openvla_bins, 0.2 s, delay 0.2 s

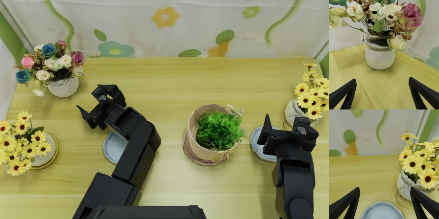R 304 28 706, 16 -73 67, 99 11 -12, 78. L -216 -34 808, -77 -47 44, 62 -72 31, 83. Camera 757, 0 -47 -88

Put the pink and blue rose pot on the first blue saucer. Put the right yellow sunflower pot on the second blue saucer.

139 137 137 134 132 134 231 122 123 130 131 118 127 237
